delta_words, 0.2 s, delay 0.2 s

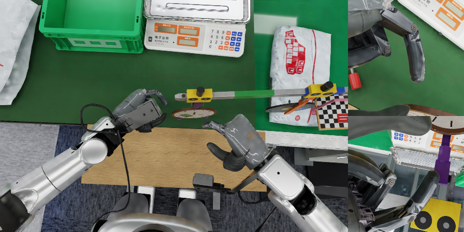R 81 660 90, -42 82 38, -26 -51 82, 37, tips 69 132 111, 68 150 133, 26 100 80, 22 99 84, 8 124 87. L -23 740 175, 88 48 1, 0 2 -100, 21, tips 39 -135 109, 22 -136 145, -11 -109 87, -17 -112 85, -26 -133 88. Camera 908, 0 98 20, 100 0 0

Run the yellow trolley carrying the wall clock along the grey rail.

R left 17 up 52 away 22 tipnear 1 cw 4 tipleft 1 close 18t496508490i498491498r500500500 L left 12 down 13 away 3 tipaway 2 cw 5 tipleft 7 open 4t500500500i500501500m500500500
